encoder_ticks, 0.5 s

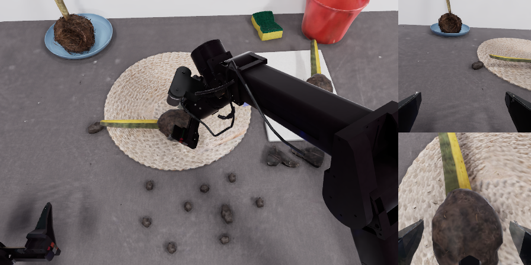R joints 29 137 116 -41 -26 -42, 457 36 47, 12 59 -80, 97 -23 -2, 91. L joints -1 2 0 -11 2 -3, 235 295 113, 97 -5 -24, -4 -100 6, 92. Camera 75 -4 602, 53 -1 -84, -3 -100 0
2381,3612,3363,1583,1755,1575,91,2041,2068,2048,1918,2076,2017,92

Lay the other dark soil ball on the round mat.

2342,3411,3211,1609,1882,1751,92,2041,2068,2048,1918,2076,2017,92
